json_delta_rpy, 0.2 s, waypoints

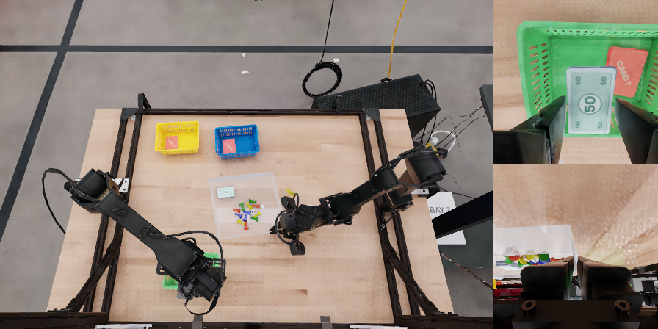R -96 -74 32, -12 77 -63, -99 -13 2, 2. L -219 157 92, 0 1 -100, 9 100 1, 33. Camera -315 5 1036, 41 1 -91, 1 -100 -1

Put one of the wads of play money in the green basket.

{"right": {"position": {"x": 0.2, "y": 0.0, "z": 0.0}, "rotation": {"roll": 0.0, "pitch": 0.1, "yaw": 0.0}, "grip": 0.00}, "left": {"position": {"x": 0.2, "y": -0.1, "z": 0.2}, "grip": 0.33}}
